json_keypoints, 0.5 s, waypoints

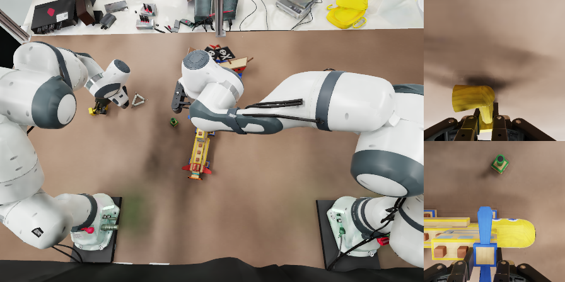R 370 73 163, -1 3 -100, 99 -16 -1, 31. L 481 631 22, -21 67 -71, -95 -30 0, 17. Camera 10 0 946, 31 4 -95, 1 -100 -4
{"right": {"points": [371.2, 69.6, 282.6, 344.7, 76.7, 163.0, 395.1, 68.8, 162.3]}, "left": {"points": [505.7, 550.5, 106.5, 463.2, 625.9, 21.4, 498.2, 636.9, 21.6]}}

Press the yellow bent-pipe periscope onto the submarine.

{"right": {"points": [369.0, 71.2, 258.8, 357.9, 72.1, 138.9, 377.6, 69.0, 138.7]}, "left": {"points": [506.2, 547.5, 104.3, 470.6, 626.5, 20.7, 489.7, 632.6, 20.8]}}
